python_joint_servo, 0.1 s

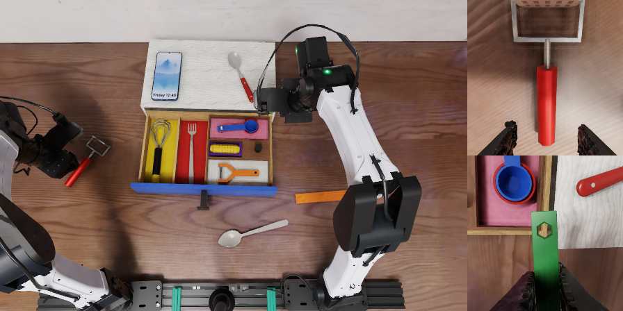R joints 8 114 100 -57 -13 -87, 447 -152 150, 28 25 -93, 95 7 30, 15. L joints 27 107 79 -58 10 62, 331 400 84, 15 -10 -98, -56 -83 0, 41. Camera 75 -21 866, 32 -1 -95, -1 -100 1
right.servo_j([0.145, 1.985, 1.752, -0.999, -0.227, -1.511])
right.gripper.move(0.015)
left.servo_j([0.480, 1.870, 1.382, -1.007, 0.183, 1.085])
left.gripper.move(0.041)

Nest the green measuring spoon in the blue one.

right.servo_j([0.306, 2.031, 1.873, -1.019, -0.184, -1.323])
right.gripper.move(0.000)
left.gripper.move(0.042)
